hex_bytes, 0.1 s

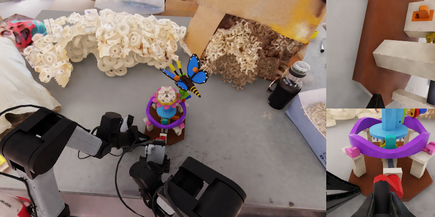R -20 682 344, 9 25 96, 99 1 -10, 16. L -66 741 409, 78 53 33, 52 -85 12, 0. Camera 761, 0 80 61, 100 0 0

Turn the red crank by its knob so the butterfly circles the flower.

7D881A7FC8347DC7F5FC6800800800800800800FF3
